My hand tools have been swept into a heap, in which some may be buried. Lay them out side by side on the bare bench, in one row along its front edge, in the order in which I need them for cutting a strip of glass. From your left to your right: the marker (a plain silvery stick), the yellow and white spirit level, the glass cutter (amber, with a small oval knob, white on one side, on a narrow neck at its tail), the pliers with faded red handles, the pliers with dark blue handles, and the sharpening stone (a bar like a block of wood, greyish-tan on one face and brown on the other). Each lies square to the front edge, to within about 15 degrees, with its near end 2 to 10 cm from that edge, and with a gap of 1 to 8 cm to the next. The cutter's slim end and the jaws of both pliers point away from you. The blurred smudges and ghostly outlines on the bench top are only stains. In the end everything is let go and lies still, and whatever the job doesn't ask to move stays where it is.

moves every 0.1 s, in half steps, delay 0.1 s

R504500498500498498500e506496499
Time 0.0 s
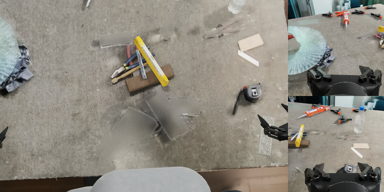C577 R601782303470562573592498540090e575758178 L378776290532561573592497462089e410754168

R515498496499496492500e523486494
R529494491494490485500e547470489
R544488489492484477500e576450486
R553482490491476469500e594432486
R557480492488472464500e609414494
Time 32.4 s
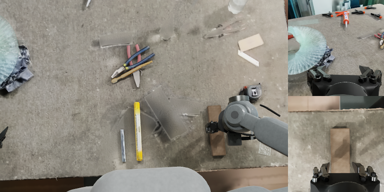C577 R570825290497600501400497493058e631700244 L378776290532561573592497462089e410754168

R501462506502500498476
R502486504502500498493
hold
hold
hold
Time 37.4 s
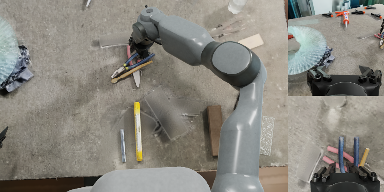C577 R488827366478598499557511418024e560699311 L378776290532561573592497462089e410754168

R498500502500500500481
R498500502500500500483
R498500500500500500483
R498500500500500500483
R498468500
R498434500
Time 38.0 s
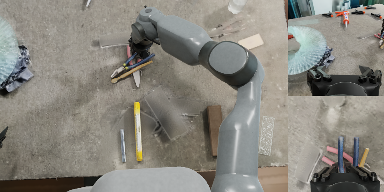C577 R488827365479598498557510418017e559698311 L378776290532561573592497462089e410754168

R498412504502500502484
R499406510502500502485
R500442504500500500485
R497476506
R498496498
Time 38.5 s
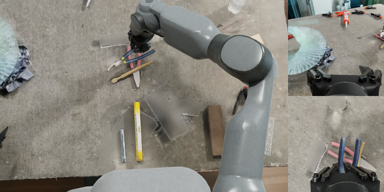C577 R488811366479598499557511418015e563689311 L378776290532561573592497462089e410754168

hold
hold
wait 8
R498500498500502502490e506500499
R495502491499504506490e512498497
R492506481499506512490e521494496
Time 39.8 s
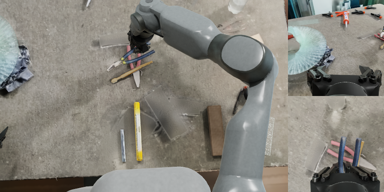C577 R487811365478598498556511418015e564688311 L378776290532561573592497462089e410754168

R493510471496510518490e529492493
R494512461494514521490e539490490
R497510455491520525490e546488487
R500506450491526527490e552486484
R507504451491534527490e559484480
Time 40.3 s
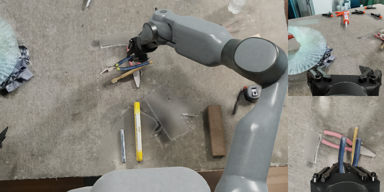C577 R483812357459591498541517411015e572686308 L378776290532561573592497462089e410754168

R516502449489542529490e563484475
R528502451485548527490e566486471
R545504455483556524490e568486467
R561506458484564520490e568486463
R584514453482568514490e569486459
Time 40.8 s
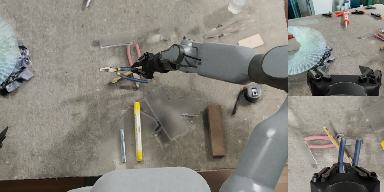C577 R488812348440579513494512401015e587682302 L378776290532561573592497462089e410754168

R599520444481570508490e567488455
R616528436478574502490e566492453
R626534419474572497490e562494452
R630536402473570493490e558494452
R630536384471566487490e554496452
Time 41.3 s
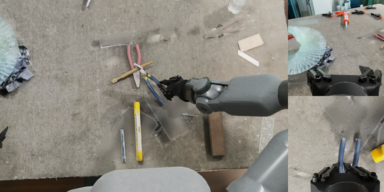C577 R517818334454582535434495425015e602680291 L378776290532561573592497462089e410754168

R621532367470560485490e547498453
R608524359470554485490e541500456
R592516359470546483490e537500460
R573508367471536485490e530502465
R555502387477528487490e523502470
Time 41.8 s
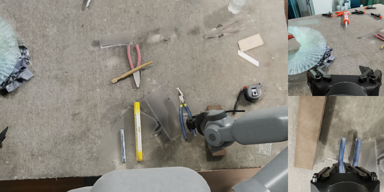C577 R547825300485595528405494468015e613679281 L378776290532561573592497462089e410754168

R540500414483520490490e517502478
R520498446489512495490e509502487
R509498477496504498490e505500494
R503500494
R500502496
